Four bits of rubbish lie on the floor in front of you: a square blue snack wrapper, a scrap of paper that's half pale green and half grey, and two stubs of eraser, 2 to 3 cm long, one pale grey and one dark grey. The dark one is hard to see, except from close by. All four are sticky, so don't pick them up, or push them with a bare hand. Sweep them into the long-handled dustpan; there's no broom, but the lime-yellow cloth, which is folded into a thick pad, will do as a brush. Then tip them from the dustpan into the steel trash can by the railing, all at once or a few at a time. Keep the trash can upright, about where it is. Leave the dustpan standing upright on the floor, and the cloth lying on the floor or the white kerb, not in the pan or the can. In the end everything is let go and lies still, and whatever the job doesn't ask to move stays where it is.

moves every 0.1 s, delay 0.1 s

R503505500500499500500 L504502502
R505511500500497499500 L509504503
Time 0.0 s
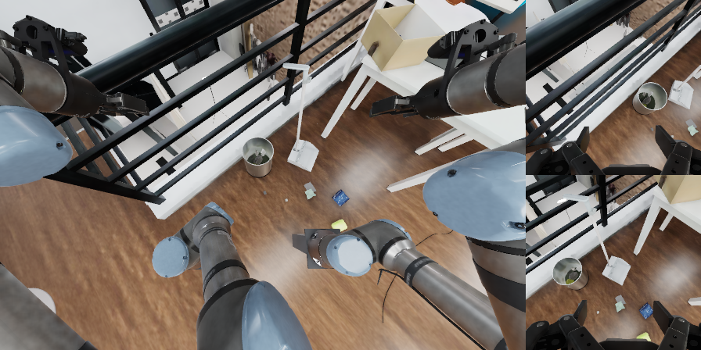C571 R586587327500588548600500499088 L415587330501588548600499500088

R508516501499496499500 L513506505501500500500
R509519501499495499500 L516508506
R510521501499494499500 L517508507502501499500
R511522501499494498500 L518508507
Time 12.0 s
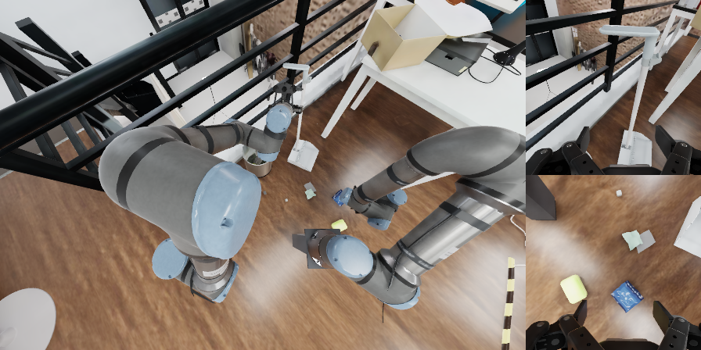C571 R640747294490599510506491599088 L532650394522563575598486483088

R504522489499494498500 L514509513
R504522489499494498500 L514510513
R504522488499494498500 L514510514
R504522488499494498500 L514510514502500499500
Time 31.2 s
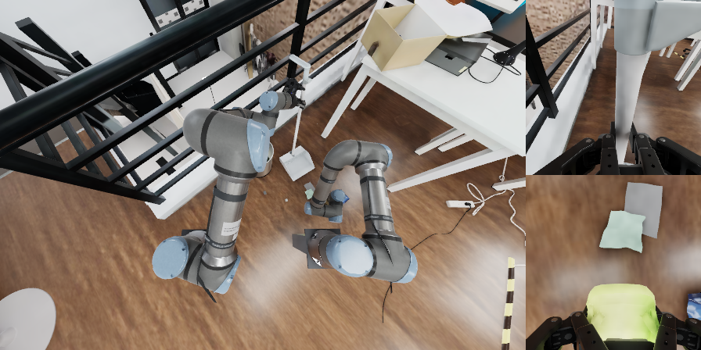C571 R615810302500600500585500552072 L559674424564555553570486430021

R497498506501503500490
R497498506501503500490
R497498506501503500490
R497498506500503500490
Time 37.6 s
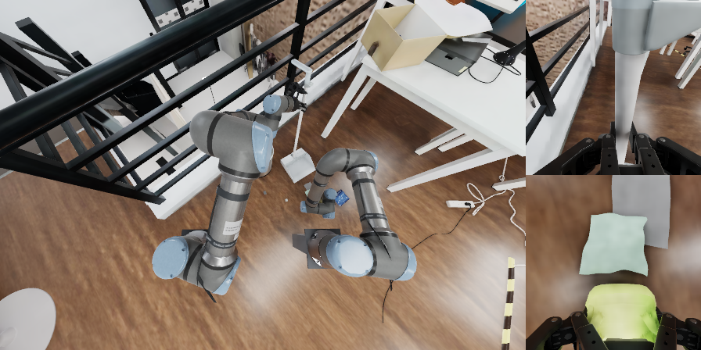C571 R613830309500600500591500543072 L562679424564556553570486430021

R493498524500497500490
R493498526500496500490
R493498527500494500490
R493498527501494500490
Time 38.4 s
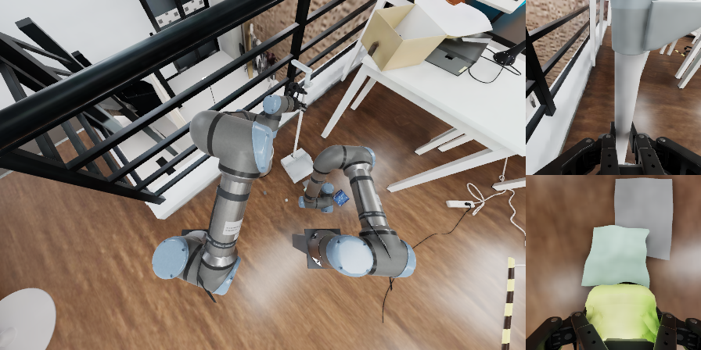C571 R609830319500600500587500549072 L562679424564556552570486430021

R491498524500497500490
R489498524
R488498525
R487498525
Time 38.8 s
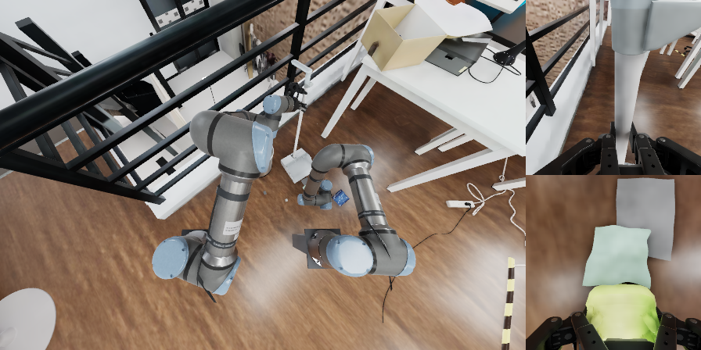C571 R607830324500600499586501551072 L562679424564556552570486430021

R487498525
R487498525
R487498525
R490498520
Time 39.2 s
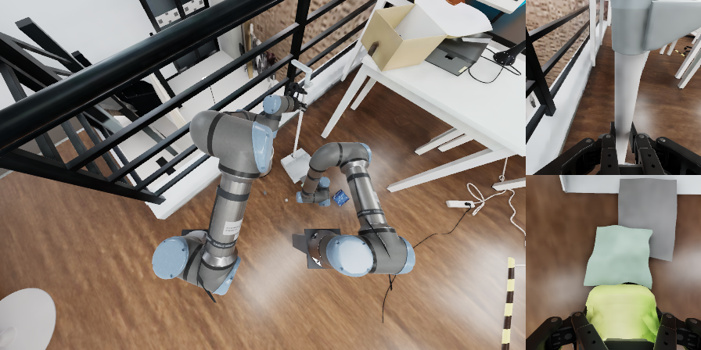C571 R605830329500600499586501552072 L562679424564556552570486430021

R489498520
R489498520
R488498522
R487498523
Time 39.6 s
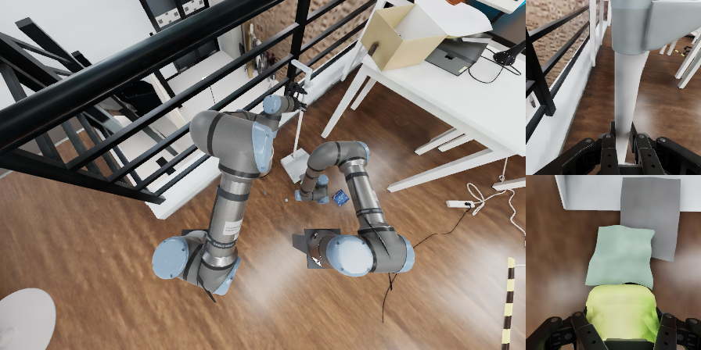C571 R602830334500600499586501552072 L562679424564556552570486430021

R487498524
R487498524
R487498525
R486498525
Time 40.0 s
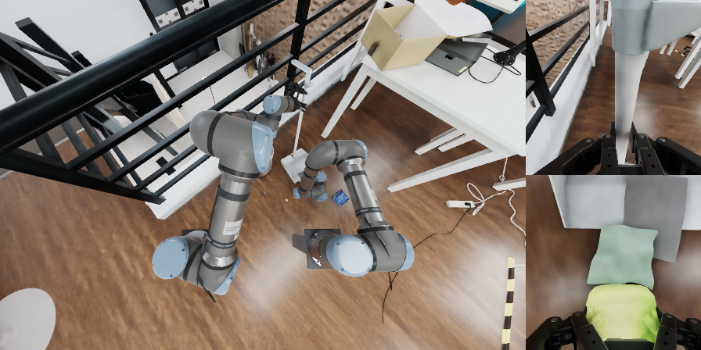C571 R599830339500600499586501552072 L562679424564556552570486430021

R489498520
R489498520
R489498520
R488498522
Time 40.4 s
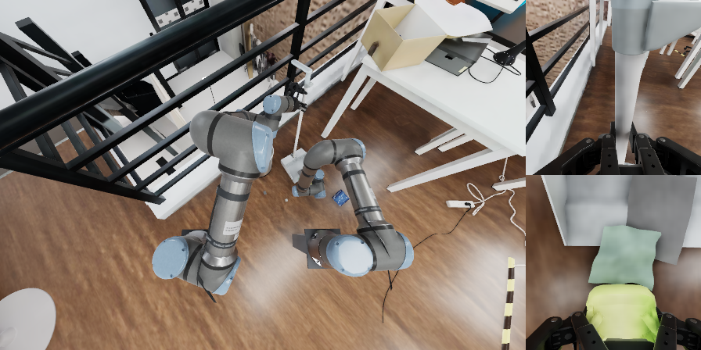C571 R597830342500600499586501552072 L562679424564556552570486430021

R487498523
R486498524
R486498524
R486498524
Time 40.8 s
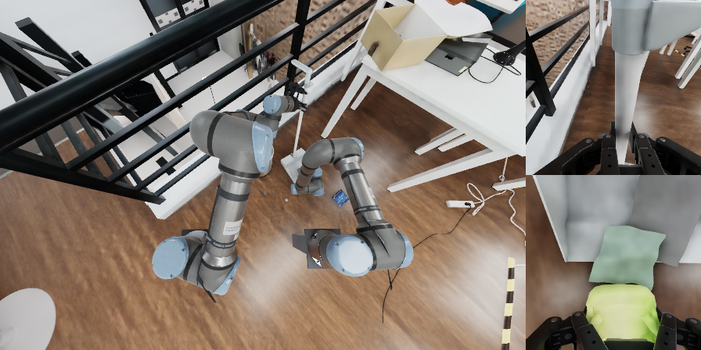C571 R594830347500600499586501552072 L562679424564556552570486430021

R486498524501499500490
R489498520
R489497520
R489496520
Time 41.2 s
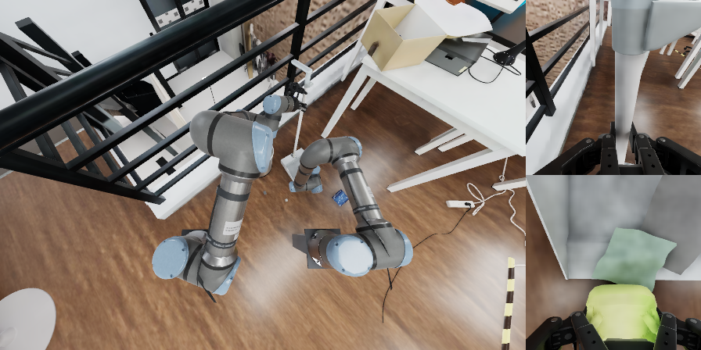C571 R591830352500600500585500552072 L562679424564556552570486430021

R488495521
R487494523
R487493524
R486493525
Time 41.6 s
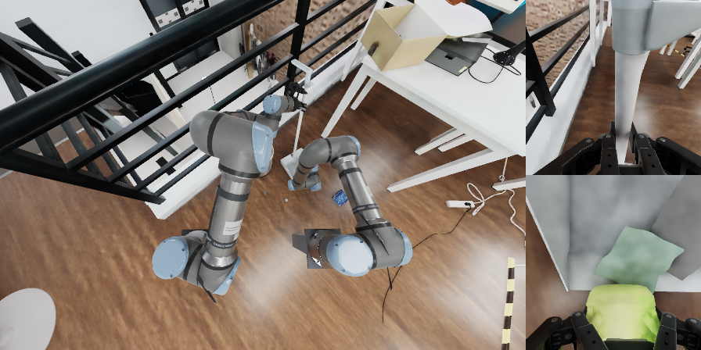C571 R589830356500600499585500552072 L562679424564556553570486430021

R486492525
R486493525
R488493521
R496474508
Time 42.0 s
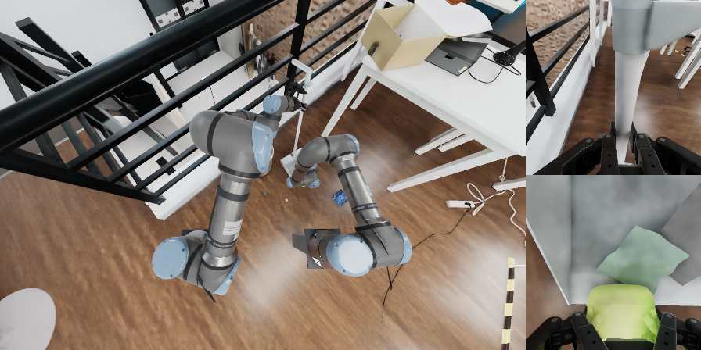C571 R585829361500600500585500552072 L562679424564556553570486430021

R504454496
R510433485
R514418480
R512432483
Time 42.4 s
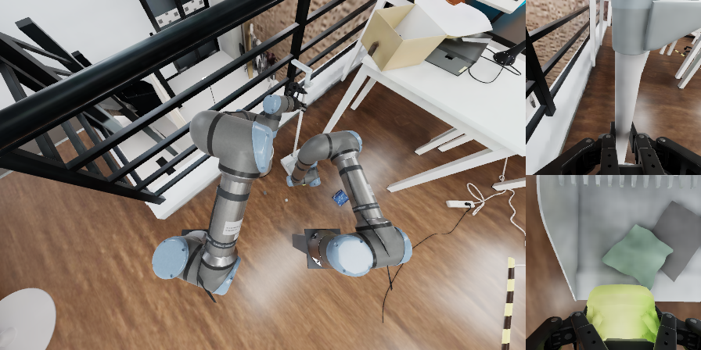C571 R586818360500600500585500552072 L562679424564556552570486430021

R508451489
R505470494
R503484498
R501491501
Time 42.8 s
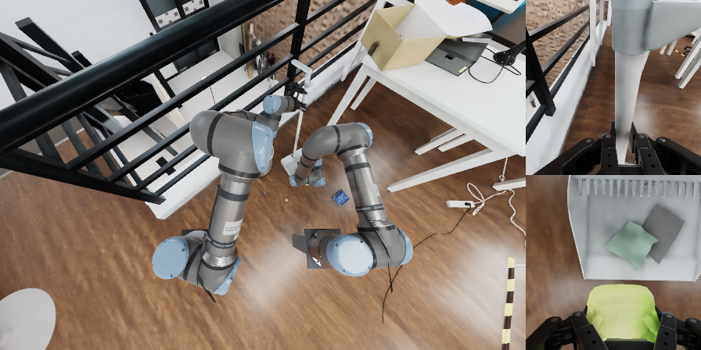C571 R588808357500600500585500552072 L562679424564556552570486430021

R501494502
R500496502
R500498502
hold
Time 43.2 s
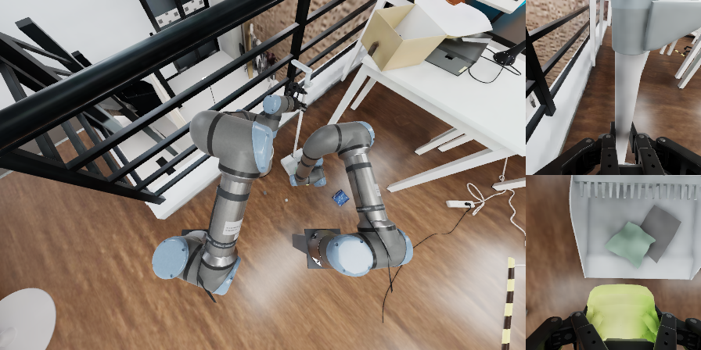C571 R588806357500600500585500552072 L562679424564556552570486430021

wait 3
R505501499
R520502497
R543503493500498500490
R570503486
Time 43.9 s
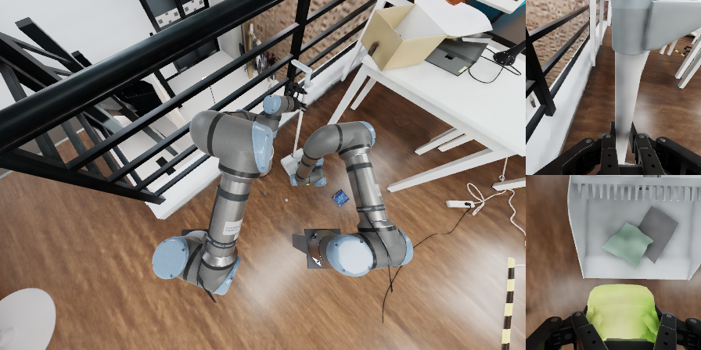C571 R590805357500600501585500552072 L562679424564556552570486430021

R596505476499496500490
R619505464499495500490
R598505467499496500490
R609505455499496500490
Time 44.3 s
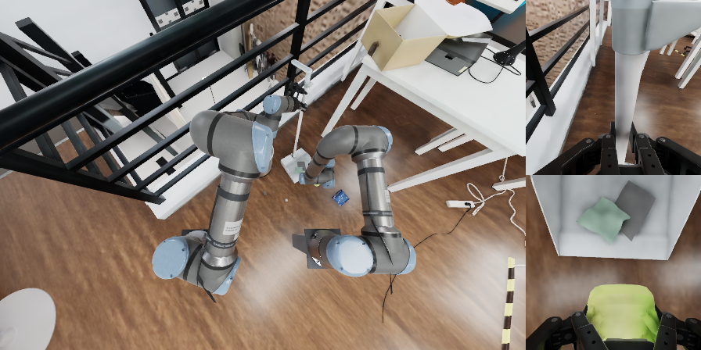C571 R614806352500600501583500555072 L562679424564556552570486430021

R617505441499495500490
R594505450499496500490
R605505435499496500490
R609506421500495500490
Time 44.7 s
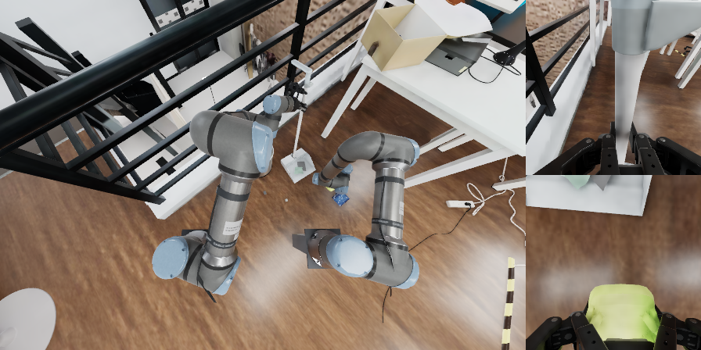C571 R636807343500600500582500558072 L562679424564556552570486430021

R587505433500496500490
R590505420500496500490
R587505411499496500490
R586505403499496500490
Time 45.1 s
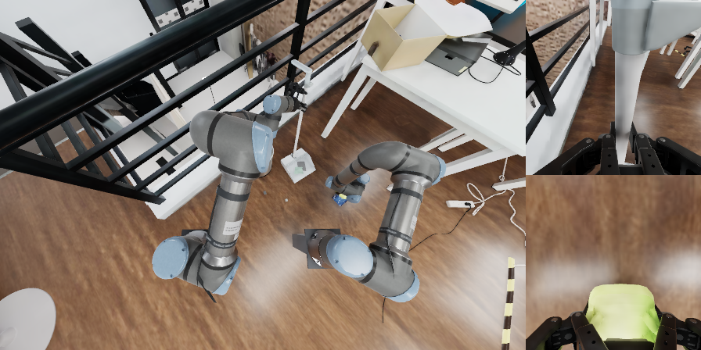C571 R662808324500600501579499561071 L562679424564556552570486430021

R565504421499497500490
R556504424499497500490
R544504433499497500490
R533504445
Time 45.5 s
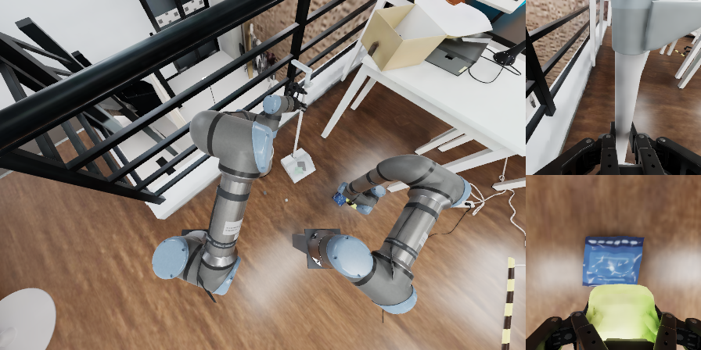C571 R677808306500600500578500563071 L562679424564556552570486430021

R522503461
R512503475
R506502486
R502502492
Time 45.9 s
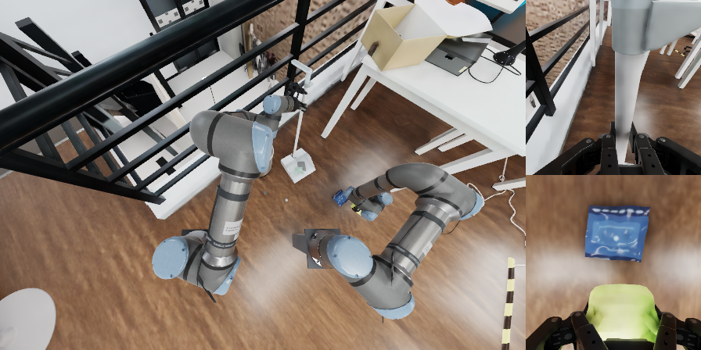C571 R684809296501600500577500564071 L562679424564556552570486430021

R500502495
R499502497
R498502497
R498501498
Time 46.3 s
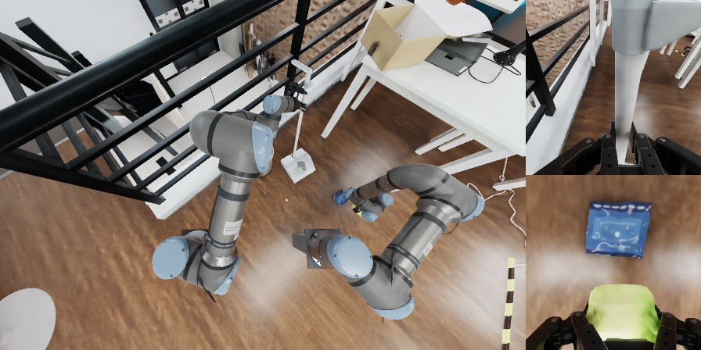C571 R684809295500600500577500564071 L562679424564556552570486430021

hold
hold
hold
hold
hold
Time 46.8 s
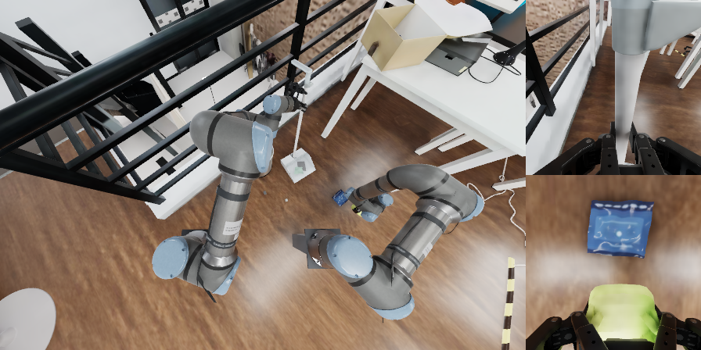C571 R684809294500600500577500564071 L562679424564556553570486430021

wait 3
R500506501501501500490
R499512501
R497517500501503500490
R496521500500504500490
R496523499500504500490
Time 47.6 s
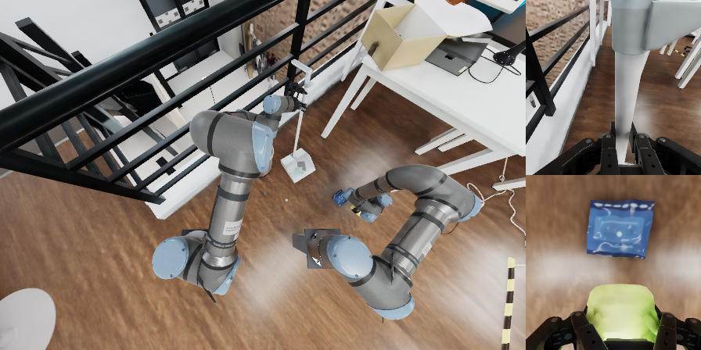C571 R684812294500600500578500563071 L562679424564556553570486430021

R495524500500504500490
R495525499500504500490
R496523499500504500490
R496523501500503500490
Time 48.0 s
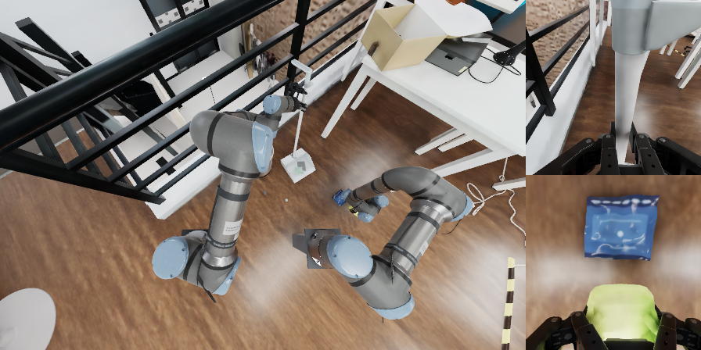C571 R683817294500600500580500561071 L562679424564556553570486430021

R496523502
R496524504
R496524505
R496524505
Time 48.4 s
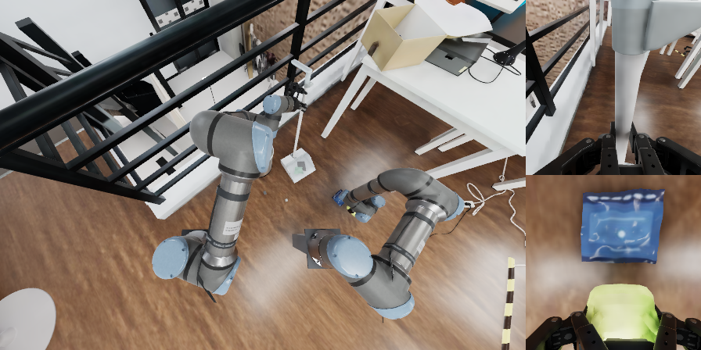C571 R682822295500600500581500559071 L562679424564556553570486430021

R495524506
R495524505
R494518509500498500490
R493512513500496501490
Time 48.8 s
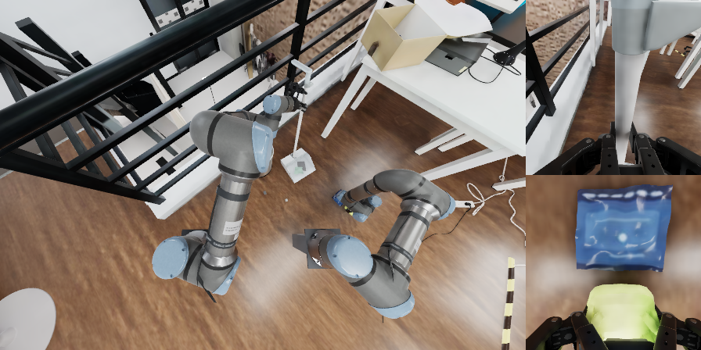C571 R681828296500600500581500559071 L562679424564556553570486430021

R491507517500494501490
R490504520500493501490
R490502522500492500490
R491502519500493500490
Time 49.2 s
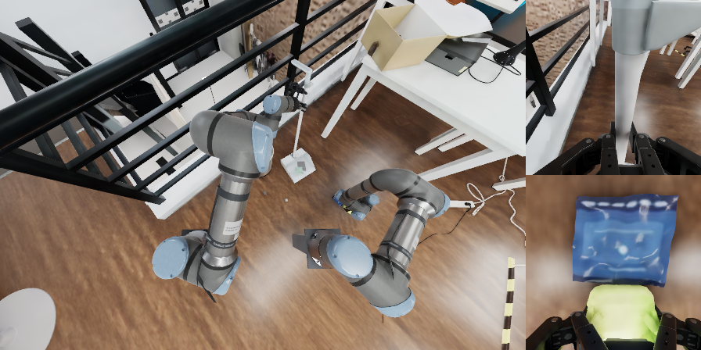C571 R679830300500600500578500562071 L562679424564556553570486430021

R491501519500492500490
R491501519500491500490
R490501520499489500490
R490501521499488500490
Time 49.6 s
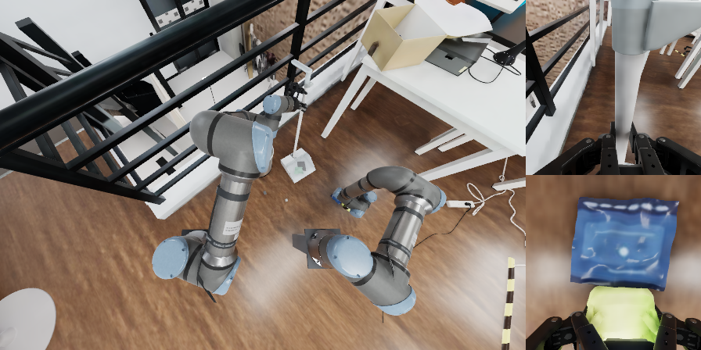C571 R677830305500600500574500567071 L562679424564556553570486430021

R489501522499487500490
R491501518500490500490
R490500517500491500490
R489500517500492500490
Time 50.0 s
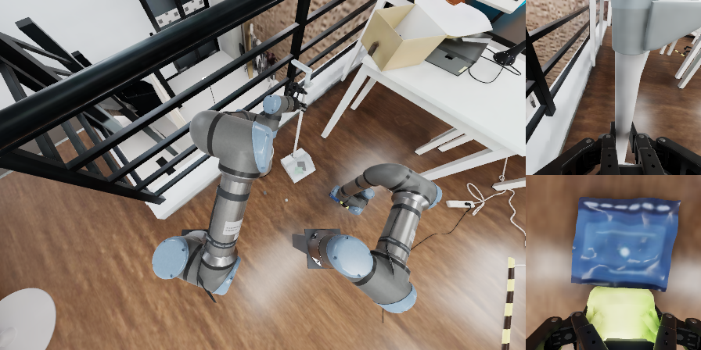C571 R674830310500600500567500574071 L562679424564556553570486430021

R487500517500492500490
R485500518500492500490
R485500519500492500490
R484500519500491500490
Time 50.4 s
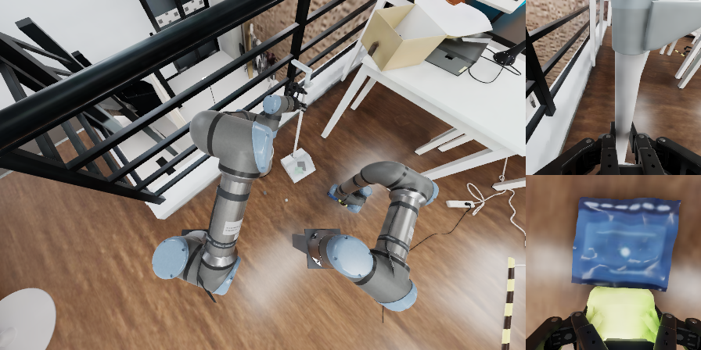C571 R671830314500600500562500578071 L562679424564556553570486430021

R484500519500491500490
R487500516500493500490
R486500515500494500490
R485500514500496500490
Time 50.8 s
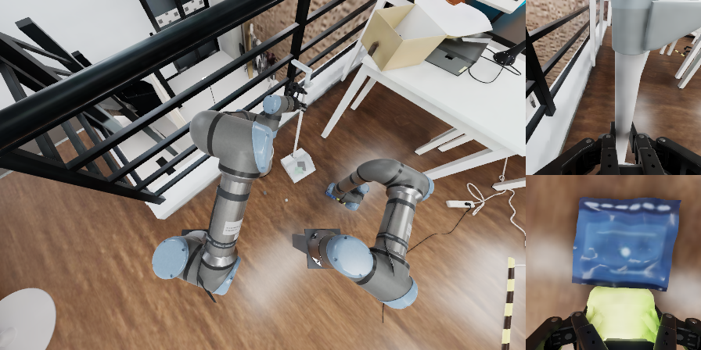C571 R668830318500600500557500582071 L562679424564556553570486430021

R483500514500496500490
R481500514500497500490
R480500514500497500490
R480501514500497500490
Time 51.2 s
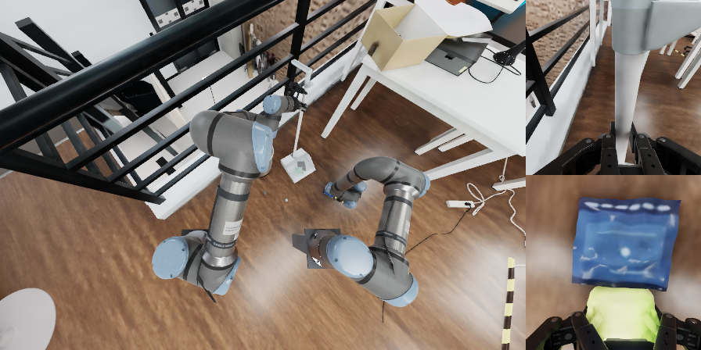C571 R664830322500600500554500584071 L562679424564556552570486430021

R480501514500497500490
R480501514
R480501512
R479501512
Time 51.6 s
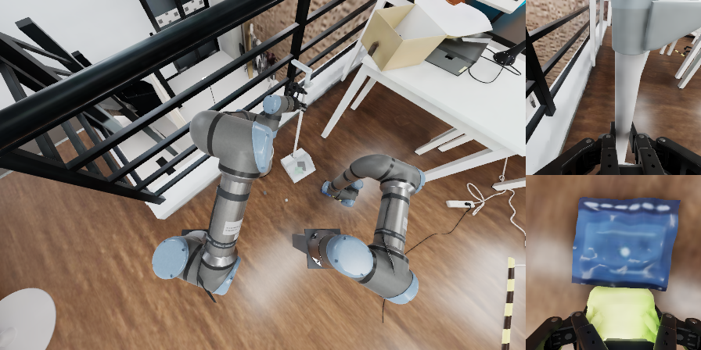C571 R659830326500600500552500585071 L562679424564556552570486430021

R478500511500501500490
R478500511
R478500511
R478501510500502500490
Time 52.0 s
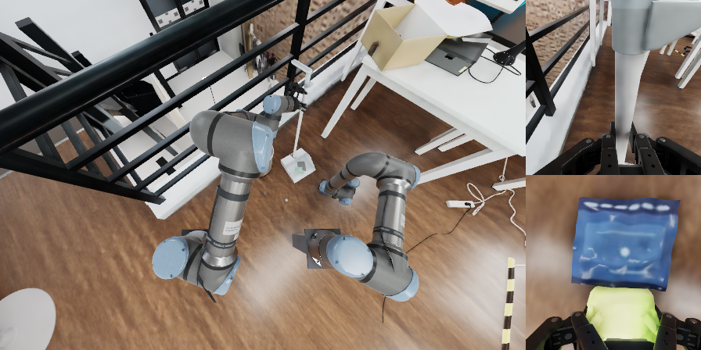C571 R653830329500600500552500585071 L562679424564556552570486430021

R478501510
R478501510500502500490
R478501509500504500490
R478501509500505500490
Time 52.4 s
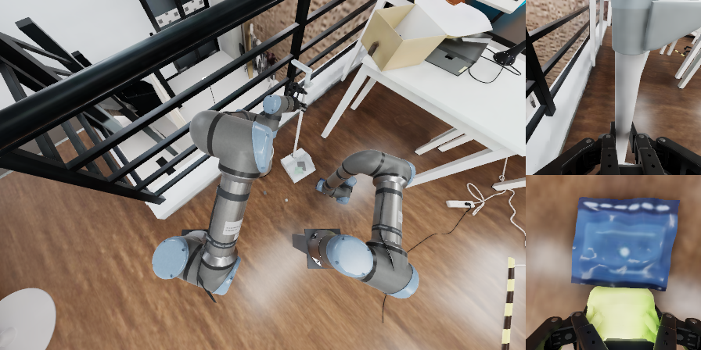C571 R649830331500600500554499584071 L562679424564556552570486430021

R477501509499506501490
R477501509499507501490
R477501509499507501490
R477500509500508500490
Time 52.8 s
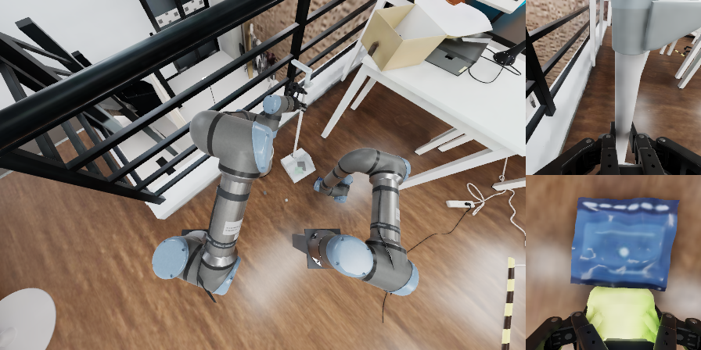C571 R644830334500600500558500582071 L562679424564556552570486430021

R477500509500508500490
R479500508500507500490
R479500508500508500490
R479501508500509500490
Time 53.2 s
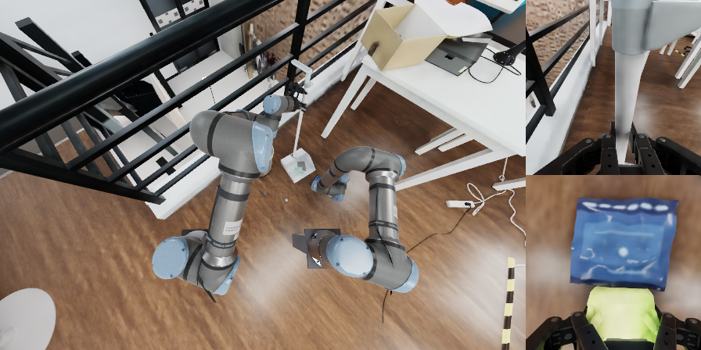C571 R638830336500600500563500577071 L562679424564556552570486430021

R478501508500510500490
R478501508500511500490
R477501508500512500490
R481501507500510500490
